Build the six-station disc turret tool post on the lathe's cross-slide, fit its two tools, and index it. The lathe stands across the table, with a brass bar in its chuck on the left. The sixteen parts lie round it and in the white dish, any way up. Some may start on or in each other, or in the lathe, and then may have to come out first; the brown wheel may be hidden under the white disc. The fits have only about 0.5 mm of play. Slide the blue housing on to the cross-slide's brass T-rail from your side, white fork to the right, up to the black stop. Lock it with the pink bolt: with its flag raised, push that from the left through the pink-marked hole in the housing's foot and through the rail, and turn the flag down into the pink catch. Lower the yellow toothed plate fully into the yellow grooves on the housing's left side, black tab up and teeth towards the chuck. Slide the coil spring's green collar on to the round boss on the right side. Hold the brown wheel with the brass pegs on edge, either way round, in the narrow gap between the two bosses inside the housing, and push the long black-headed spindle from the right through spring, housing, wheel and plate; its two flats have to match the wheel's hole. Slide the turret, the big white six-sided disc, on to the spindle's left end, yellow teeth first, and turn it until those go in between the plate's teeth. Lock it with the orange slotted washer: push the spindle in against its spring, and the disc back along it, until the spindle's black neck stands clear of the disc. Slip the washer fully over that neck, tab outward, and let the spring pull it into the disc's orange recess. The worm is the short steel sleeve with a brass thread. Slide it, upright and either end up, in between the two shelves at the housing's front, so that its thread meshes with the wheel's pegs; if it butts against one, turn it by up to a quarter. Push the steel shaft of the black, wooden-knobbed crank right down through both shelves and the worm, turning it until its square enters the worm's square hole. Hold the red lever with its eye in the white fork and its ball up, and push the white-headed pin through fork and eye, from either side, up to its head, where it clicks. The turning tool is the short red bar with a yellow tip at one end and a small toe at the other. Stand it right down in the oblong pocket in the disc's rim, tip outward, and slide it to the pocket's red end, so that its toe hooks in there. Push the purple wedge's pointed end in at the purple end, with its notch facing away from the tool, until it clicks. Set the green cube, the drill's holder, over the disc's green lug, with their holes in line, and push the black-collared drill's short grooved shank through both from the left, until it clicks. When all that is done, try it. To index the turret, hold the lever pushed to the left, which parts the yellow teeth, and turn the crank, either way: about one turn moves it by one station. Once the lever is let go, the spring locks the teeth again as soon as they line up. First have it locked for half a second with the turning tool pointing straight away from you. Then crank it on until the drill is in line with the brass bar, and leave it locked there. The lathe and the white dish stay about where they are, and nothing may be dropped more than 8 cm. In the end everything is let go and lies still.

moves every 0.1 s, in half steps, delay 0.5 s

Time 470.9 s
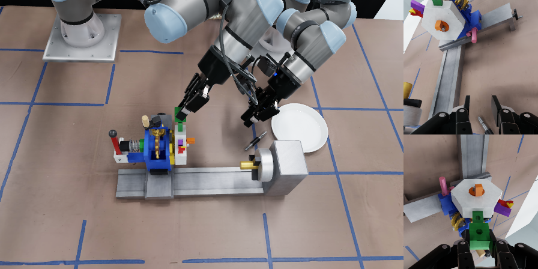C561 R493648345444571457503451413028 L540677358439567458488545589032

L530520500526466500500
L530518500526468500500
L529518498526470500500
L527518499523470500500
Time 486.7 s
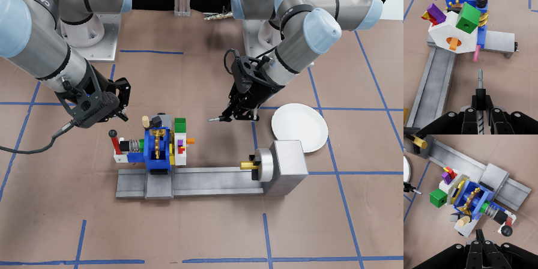C561 R462640337537592513421538452000 L522661351451587492483500599015

R468498494512522473500 L470478470500512500490
R471498495512520476500 L472480474500512500490
R470500493510522474500 L467484480500508500490
R470502493512522473500 L463488485500506500490
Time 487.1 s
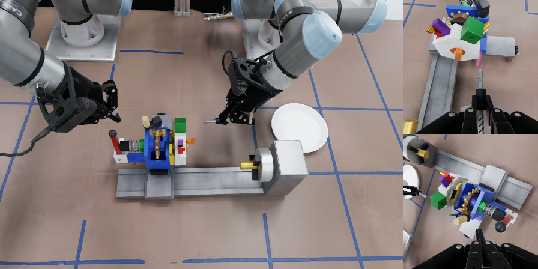C561 R458640336547587513422548461000 L520658347451587494488500599015

R470504493512524473500 L460492488
R472504494512520476500 L465494491
R475510494510518477500 L475496494
R478514494509518478500 L485498497
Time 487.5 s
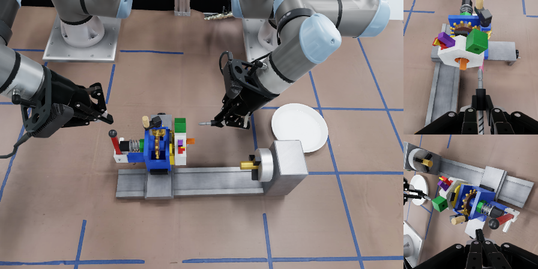C561 R454640335557581513425558470000 L516655343451587497493500600015

R481518495510516480500 L492498499
R484520495508516481500 L496500498
R485520497507514482500
R488516497506512485500
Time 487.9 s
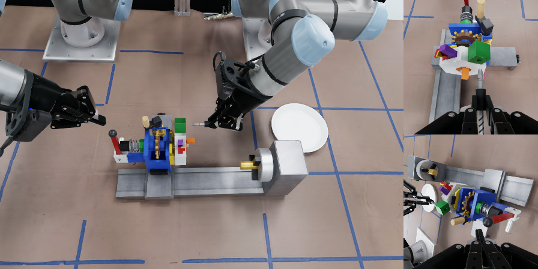C561 R451641334567574511429567479000 L512654342451587497495500600015

R490516497506510488500
R492516499504508489500
R494516499505508491500
R494516499504506492500
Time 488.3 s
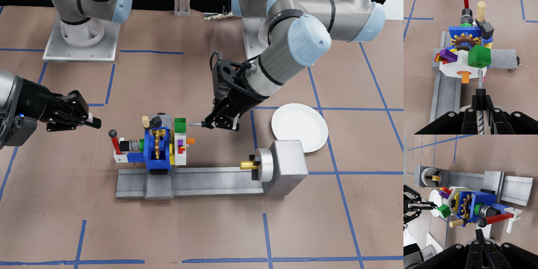C561 R448643333573568508433573486000 L511654342451587498495500600015

R496514498504506492500
R496512498502506493500
R497512500502506493500
R497510500504504495500
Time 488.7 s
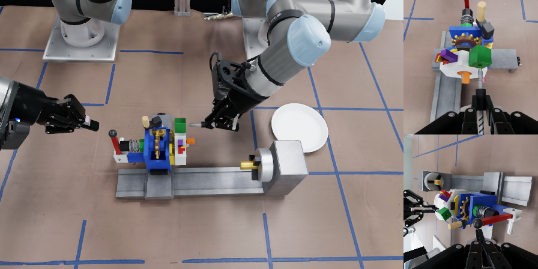C561 R447645333577564507437577490000 L511654342451587497495500600015

R497510500502504496500
R497510500
R497508500502504496500
R499508498
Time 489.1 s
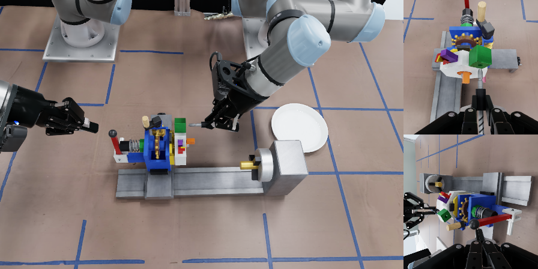C561 R446646332579562505439579493000 L511654342451587497495500600015

R499508498502504496500
R500508500502504496500
R500508500502504496500
R498508501502502496500
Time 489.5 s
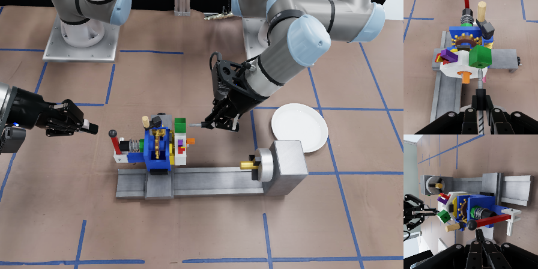C561 R446647332580560505440580495000 L511654342451587497495500600015

R498508501502502496500
R497508500502502496500
R498506501
R500504500
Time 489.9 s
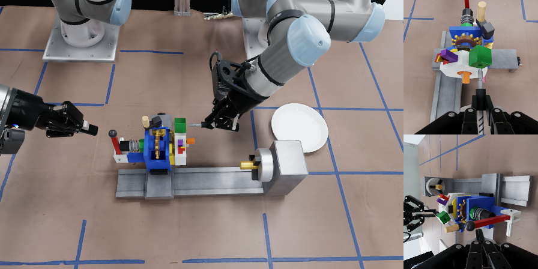C561 R446648332581559504441581496000 L511654342451587497495500600015

hold
hold
hold
hold
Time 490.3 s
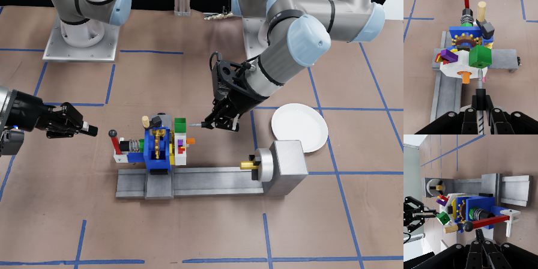C561 R445649332581558504442581497000 L511654342451587497495500600015

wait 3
L496500498500502500490
L493500498
L493500498500504500490
L490498497
L489500499
L489500499
L489500499
L489500499
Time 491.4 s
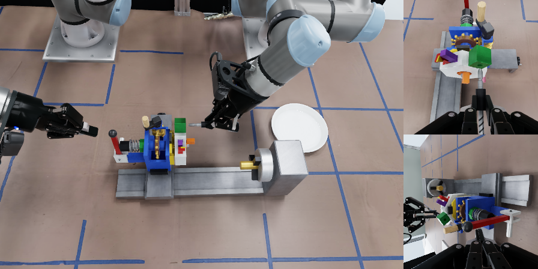C561 R445649332582557504443582498000 L510654342451587498495500600015

L489500499
L490500497
L490500497
L490500497
